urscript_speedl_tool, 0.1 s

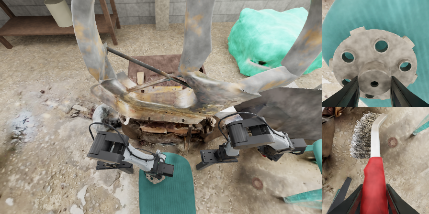R 604 821 187, 32 95 5, 60 -16 -78, 31. L -31 911 96, 2 100 -2, 92 -3 -39, 42. Camera 1379, 0 86 52, 100 0 0

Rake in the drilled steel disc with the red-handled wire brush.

speedl(in_tool([0.011, 0.032, 0.042, -0.03, 0.05, 0.46]), a=5) # right
rq_move(255) # right
speedl(in_tool([-0.002, 0.001, 0.047, 0.00, 0.00, 0.00]), a=5) # left
rq_move(255) # left
